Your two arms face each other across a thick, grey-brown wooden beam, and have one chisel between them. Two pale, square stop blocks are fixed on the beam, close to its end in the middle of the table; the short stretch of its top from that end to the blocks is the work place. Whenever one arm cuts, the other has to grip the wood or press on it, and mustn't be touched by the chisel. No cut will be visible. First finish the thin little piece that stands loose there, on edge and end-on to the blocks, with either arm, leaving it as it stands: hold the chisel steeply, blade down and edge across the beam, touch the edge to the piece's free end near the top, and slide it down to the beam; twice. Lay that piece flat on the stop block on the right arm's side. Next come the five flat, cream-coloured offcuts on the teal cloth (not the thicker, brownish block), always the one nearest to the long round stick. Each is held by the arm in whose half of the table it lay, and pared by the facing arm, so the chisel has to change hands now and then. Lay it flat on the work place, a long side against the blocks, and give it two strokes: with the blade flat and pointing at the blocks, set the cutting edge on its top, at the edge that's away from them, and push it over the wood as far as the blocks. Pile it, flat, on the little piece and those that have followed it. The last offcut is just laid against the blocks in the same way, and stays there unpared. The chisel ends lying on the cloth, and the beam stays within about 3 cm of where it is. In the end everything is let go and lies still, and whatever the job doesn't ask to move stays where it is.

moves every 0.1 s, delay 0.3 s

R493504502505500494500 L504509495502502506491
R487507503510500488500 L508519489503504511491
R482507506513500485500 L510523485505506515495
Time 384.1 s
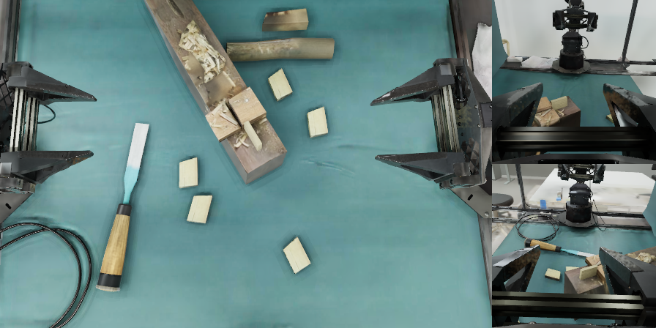C579 R542627284400504494494498600062 L457625284600498502502497400063

R481505508514500485500 L510521483505507515500
R482504509514500484500 L509520484505507515500
R483504509514499484500 L508520484506507515500
R484504509513498484500 L506520483507508514500
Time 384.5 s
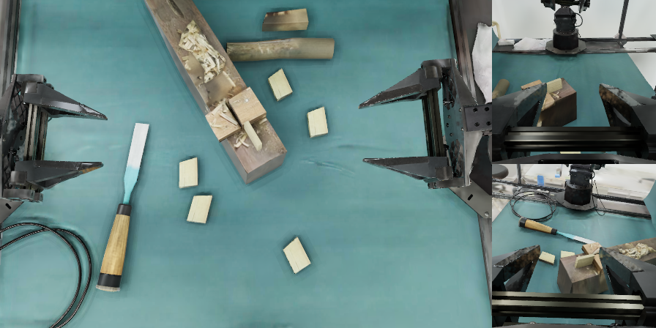C579 R539631284402520495492488599062 L459633280599512497497501400054

R484504509512497484500 L505519483507508514500
R485503510511497484500 L503519483507508514500
R486503510511497484500 L502518483507508514500
R488502510511496485500 L501517483507509513500
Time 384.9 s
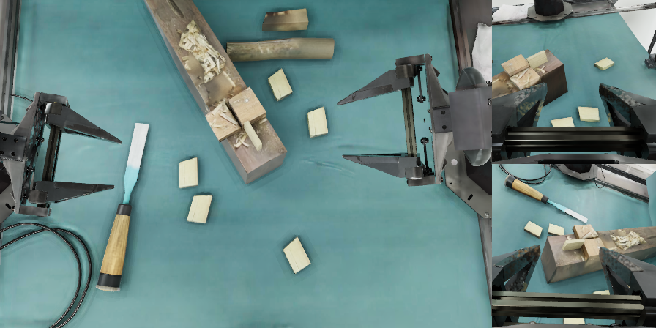C579 R533635286409541498485471594062 L461642275594533490487507401054

R488502510511495485500 L500517483507509512500
R489502511511494484500 L499516484508509512500
R490501511510493484500 L498515485508509511500
R490501510508493484500 L498513487509510510500
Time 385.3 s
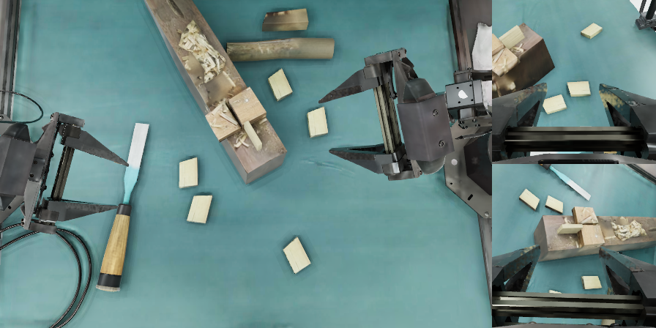C579 R529639288420560500472462588062 L460651269585551485475512404054

R490501508507492484500 L497513488510510510500
R491501506505491484500 L497512489510510509500
R491500505504490484500 L497512490511510509500
R491499504502489484500 L497511491511511509500
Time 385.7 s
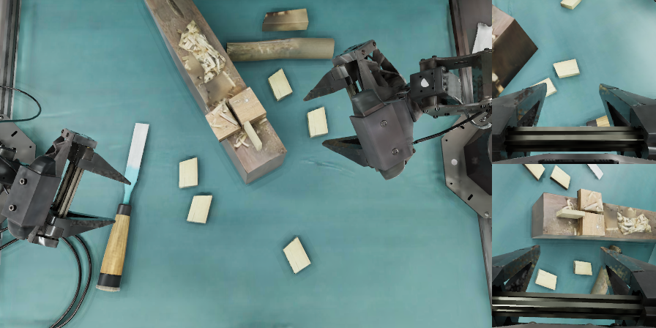C579 R526643291435576502454459579062 L458659264574565482462518409054

R491499503501488484500 L496511492511510509500
R492498502500488485500 L496510492511510508500
R492496501499487486500 L496510492511511508500
R492496501497486487500 L496509493511511508500
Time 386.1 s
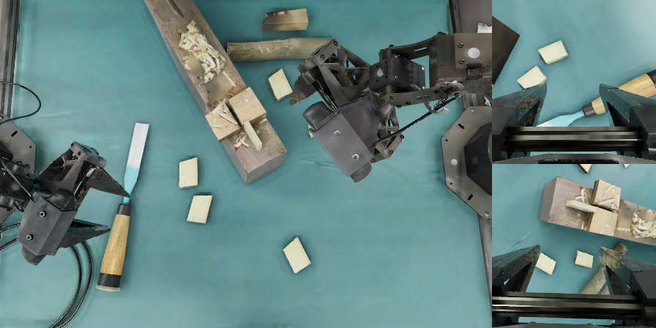C579 R524646292454589498434467568062 L456666261562577483448524418054

R492496501496485488500 L496508494511510507500
R492495502496485489500 L496508494511511507500
R492494501495484489500 L496507494511511507500
R491494501494483490500 L496507496511511507500
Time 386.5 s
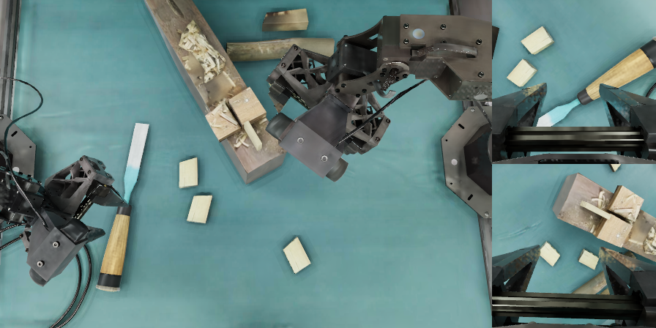C579 R522648291472596492420481556062 L453670259551585486436527429054

R491493501493483491500 L497506496511511507500
R491493503492483493500 L497506496511512507500
R491493502492483494500 L497506495511512506500
R491493503491483495500 L498505495511512506500
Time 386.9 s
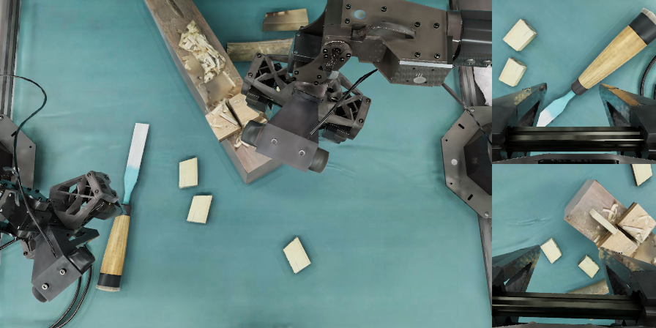C579 R519649291493598482406499535062 L450675258539592494422529444054

R491493504490482495500 L499504496512512506500
R491493504489482496500 L499504496512512505500
R490493506489482498500 L499503496511512505500
R490493507488482499500 L500503495511512505500
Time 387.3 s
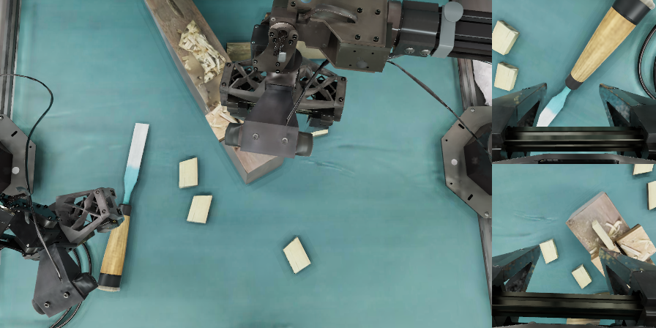C579 R515651291508596473402512513062 L448679257530595503412528461054

R490494507488482500500 L501503496511512505500
R490495508487483502500 L501503495511513504500
R489495509487483503500 L502502494511513504500
R489496510488483504500 L503501494510513503500
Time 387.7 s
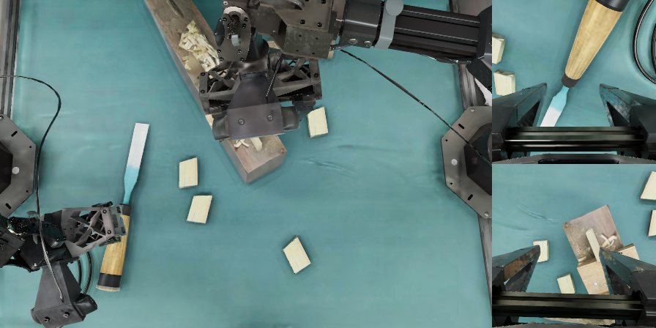C579 R512653292522591464403518487062 L447682256523596513405525479054

R490496509489485505500 L504500494509511502500
R492495508491489505500 L504499494507509501500
R494493507493492506500 L504498494505507501500
R495492506494494506500 L504498495503505500500
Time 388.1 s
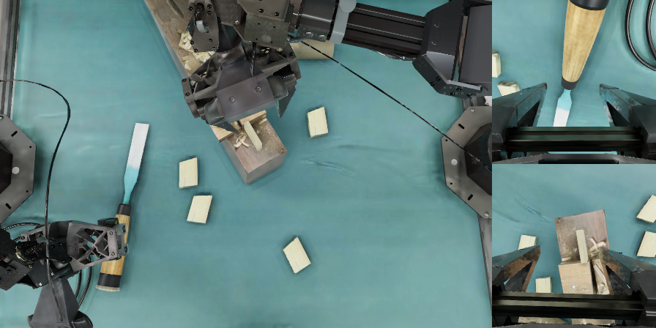C579 R507656294530585457408515464062 L446684255520595523402521498054

R496492507495495505500 L504498495503505500500
R496491506496495505500 L504498495502505500500
R496491507496495505500 L504497495502505500500
R496490506496496505500 L504497495502504500500
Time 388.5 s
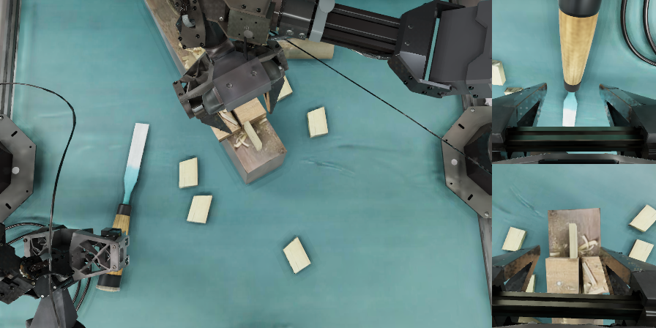C579 R505658296532582453412508454062 L446686253520594528402518508054

R498489505497498505500 L504496496
R500487504498499504500 L503496497
R500486504499500503500 L503495498
R501486503500500503500 L503495498
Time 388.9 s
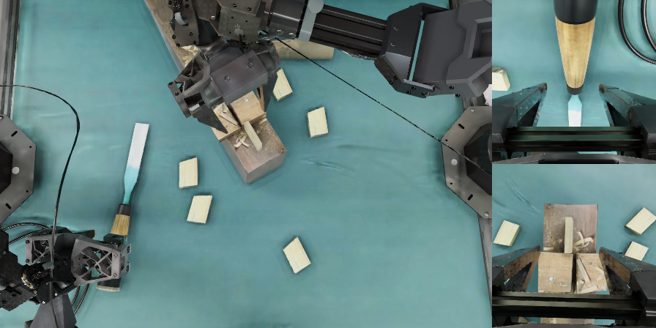C579 R503660297533581451414504449062 L447686252520593530402516514054

R501486503 L503495498
R501486503 L503495498
R501486502 L502496498
R501487502 L501497499
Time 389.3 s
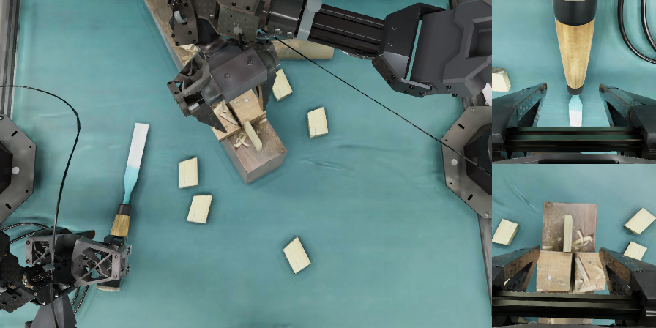C579 R503660297533581451415503448062 L447686252520593530402516515054

R501490501 L501498499
R500494500 L501498500
R500497500 L501498500
hold
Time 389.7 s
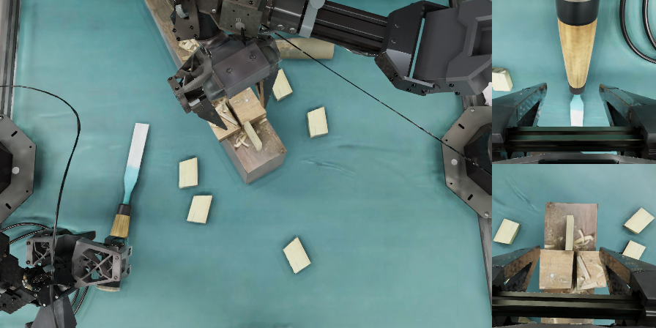C579 R503658298532581451414502448062 L447686252520593530403516515054

hold
hold
hold
R503509496500501500468 L501509498
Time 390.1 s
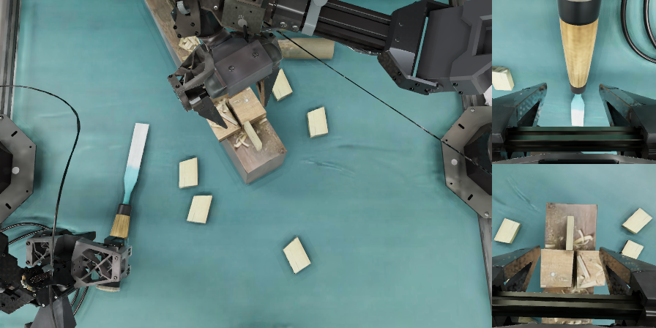C579 R503657298531581451414501448062 L448685252521593530403517515054

R506517493500501501468 L501517496
R506517493501501501480 L501518496
R506516493 L499518498
R506515491 L498518500
R506515490 L497517501
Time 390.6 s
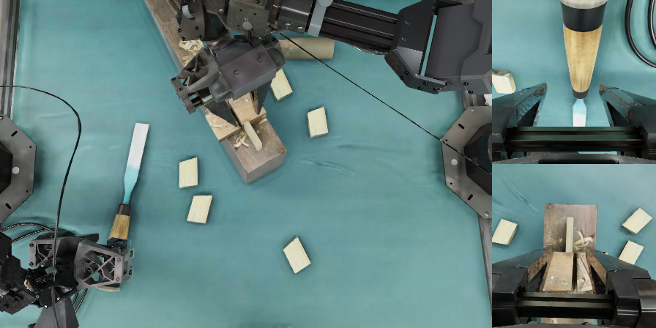C579 R504660297529582450414500449032 L449687250522593529403518515054

R505513490 L496516502
R504510492 L495513502
R504509493 L495513503
R504509493 L495513503
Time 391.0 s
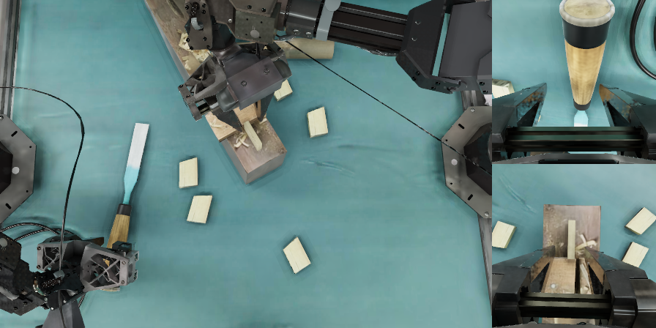C579 R505664296528582451413499450030 L449691249523593528403519515054

R504510491 L494514504
R504511491 L494514504
R503509492 L494512504
R503506494 L495510504
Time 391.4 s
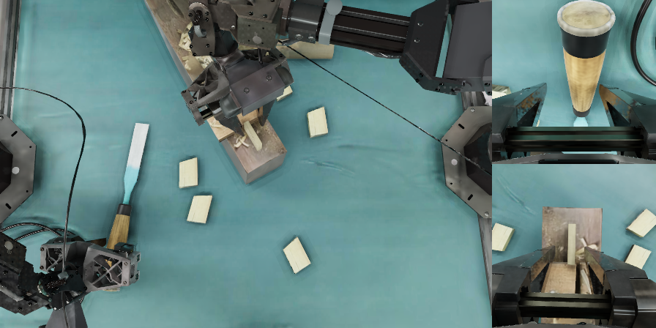C579 R506666295528582451413499450030 L450693249523593528403519515054

R503505495 L495508504
R502504496 L494507504
R502504496 L494506504
R502504496 L494506504
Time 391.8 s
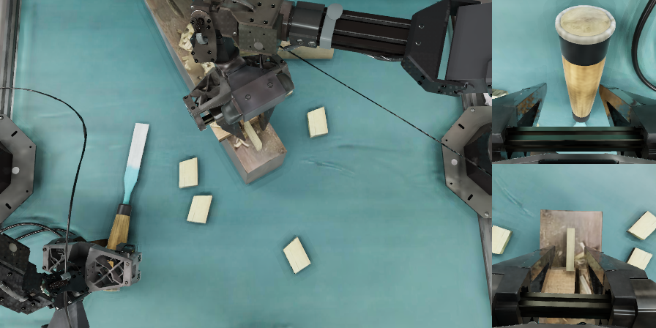C579 R506667293528582451413499450030 L450695249523593528403519515054

R502503497 L496505503
R501502498 L497503502
hold
hold
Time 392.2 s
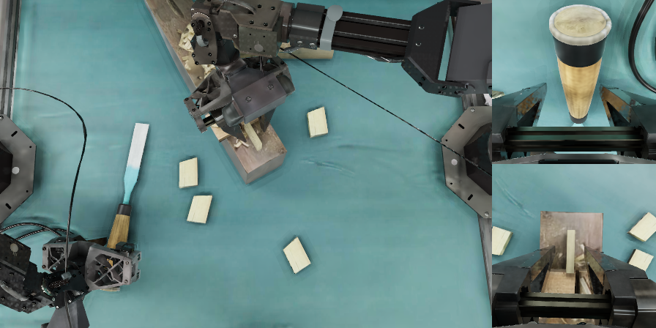C579 R507667293528582451414500450030 L449696249522593529403518515054

hold
hold
R500501500500500500470 L499500500500501499460
R500501500500500500470 L498501501500500499460
R500501500500500500484 L499500500500501500460
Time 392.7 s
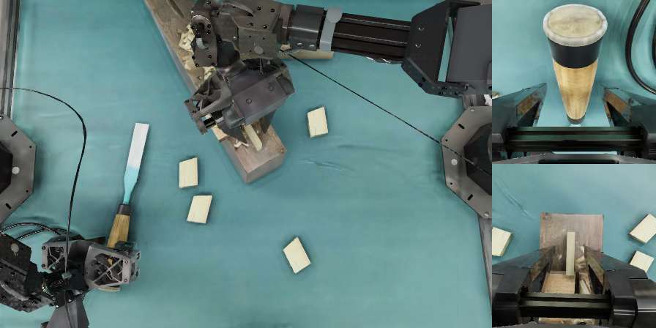C579 R507668292529582451414500449030 L448697250521593530403517515054

R500500500500500500494 L500500500500500500470
R500500500500500500494 L500499500499500500470
R500500500500500500494 L500499500500500500470
L500488500
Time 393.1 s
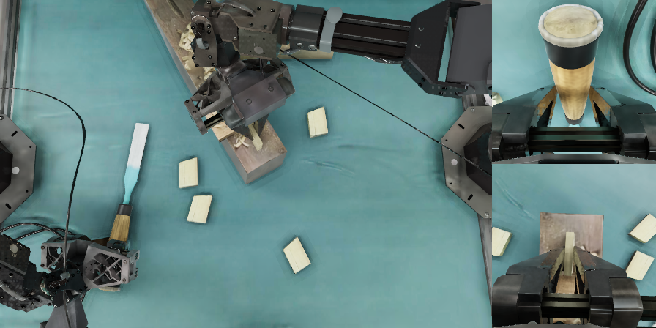C579 R507668292529582451414500449007 L448697250522593530403518515030

L500476500
L507467502498494500490
L515463502496488500490
L524469503494482501490
L528476504494479501490
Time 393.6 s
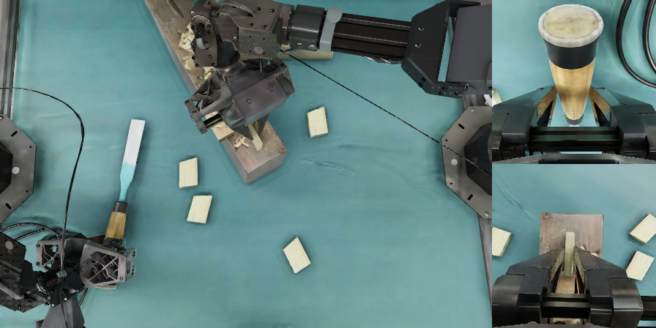C579 R507668292529582451414500449007 L447694251519593531402515515030

L531482503493478501490
L531486502492478502490
L534487501491478502490
L537486500490479501490
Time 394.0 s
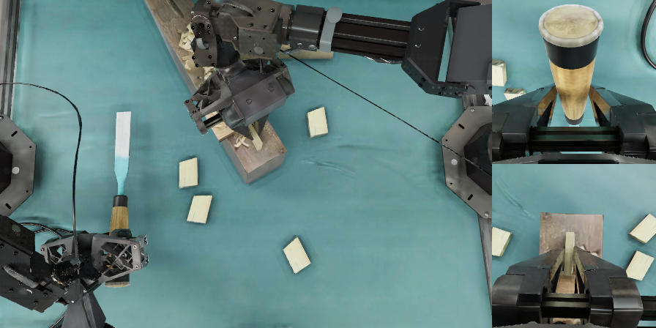C579 R507668292529582451414500449007 L451686253512595530401513497030

L541485498489479500490
L543483497489479500490
L545480497488481499490
L546478496487483498490
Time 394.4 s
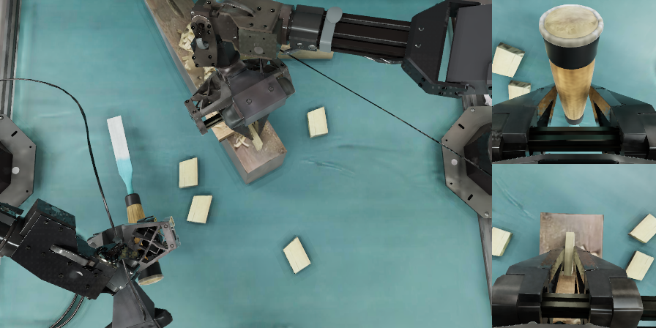C579 R507668292529582451414500449007 L462683254500598522405507468030

L536481497490487497490
L536478497490489496490
L538475496489489496490
L541473496489489495490
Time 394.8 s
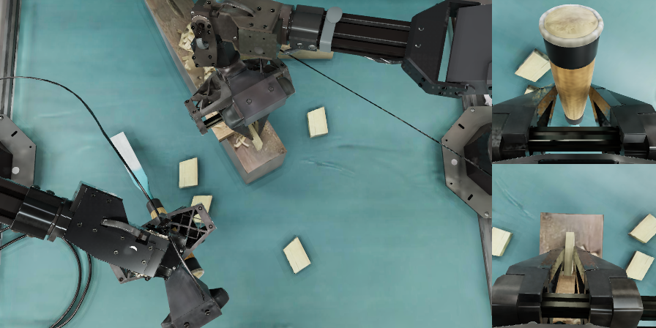C579 R507668292529582451414500449007 L475679253495599509415500448030

L541470497489490494490
L541467496488491493490
L542465496487491493490
L531472498491494494490
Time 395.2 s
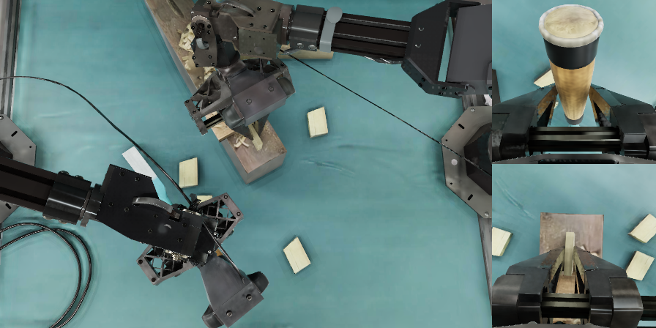C579 R507668292529582451414500449007 L485675252496600499421496439030

L529470499492495493490
L532465498490496492490
L537459497489495491490
L528467499492496493490
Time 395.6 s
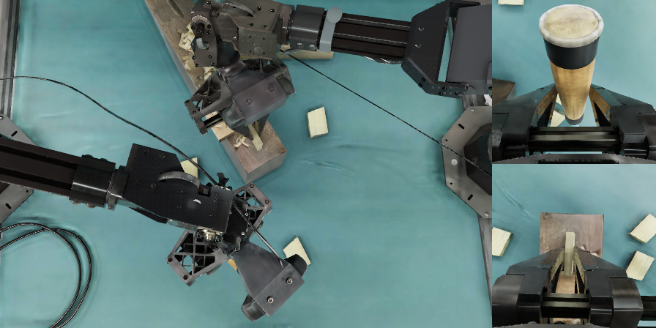C579 R507668292529582451414500449007 L497667250501599486427491432030

L526465500492498492490
L527460498490498491490
L531453498489498489490
L523462500492499491490
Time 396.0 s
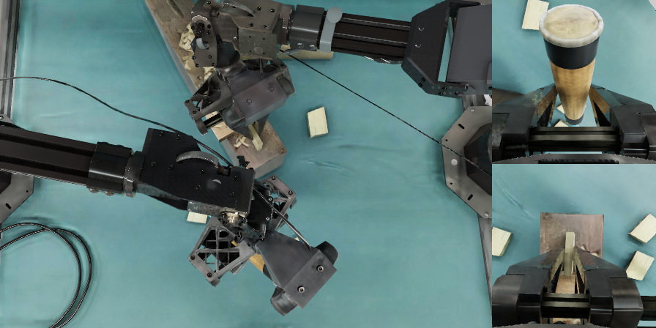C579 R507668292529582451414500449007 L505660250507597477430488430030

L522460500492500490490
L523455499491501489490
L526447499490501487490
L518458501493500490490
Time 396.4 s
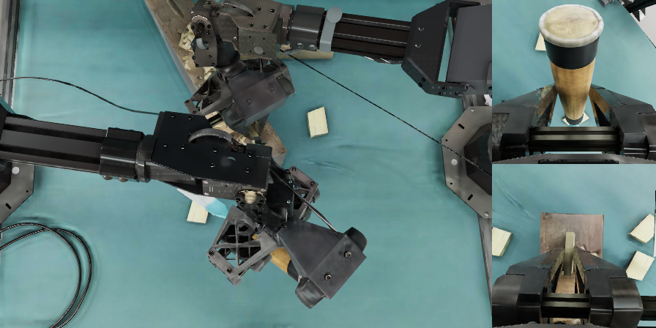C579 R507668292529582451414500449007 L513651249513594469430486430030

L515456502493501489490
L515451502492503487490
L517443502491504485490
L512454503493502488490
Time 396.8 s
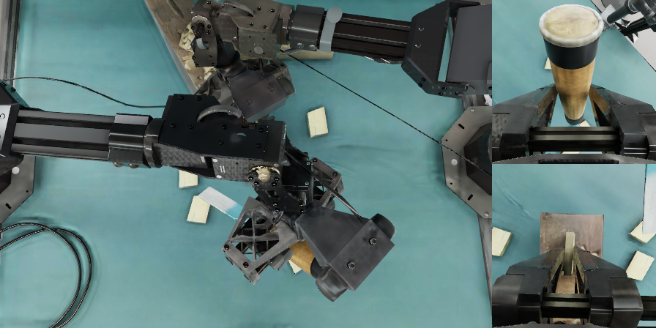C579 R507668292529582451414500449007 L519642248520590461429486431030

L509453506494503487490
L508448507493505485490
L508442508493505483490
L503446517494505483490
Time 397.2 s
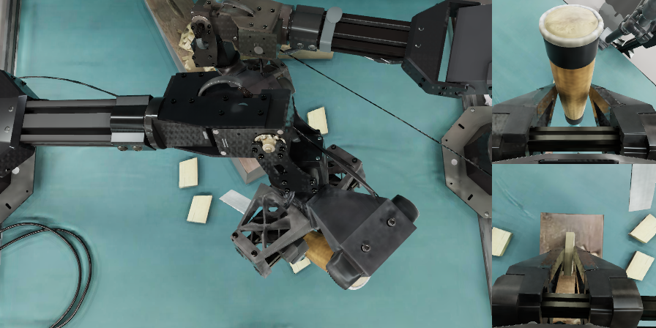C579 R507668292529582451414500449007 L524631249528584454425489434030

L499455522495505484490
L496460523496504486490
L493458521497503487490
L492458513497502488490
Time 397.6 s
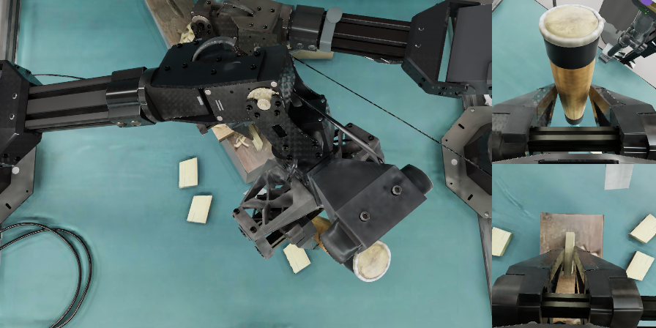C579 R507668292529582451414500449007 L527621252534577447420495440030

L490465508498502490490
L488471506498501492490
L488473506498500493490
L489473508499500493490
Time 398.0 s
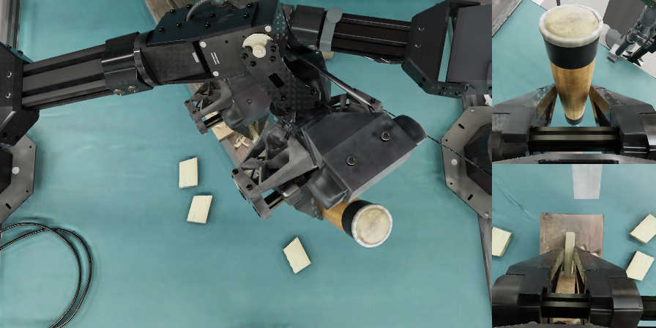C579 R507668292529582451414500449007 L527618259538574444418499443030

L490474508499500492490
L490473508499500492490
L490474507498500493490
L492473505498500493490
